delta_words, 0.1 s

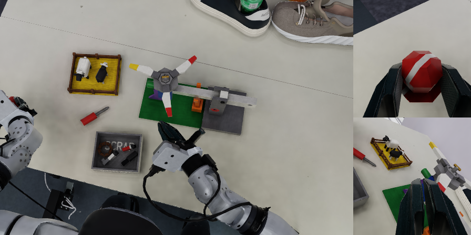R -31 782 220, -58 19 79, 60 -56 57, 3. L -412 868 298, -53 54 66, 77 -2 64, 36. Camera 947, 0 96 29, 100 0 0

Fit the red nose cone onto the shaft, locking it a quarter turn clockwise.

L right 15 up 36 away 43 tipnear 1 cw 10 tipright 5 close 11
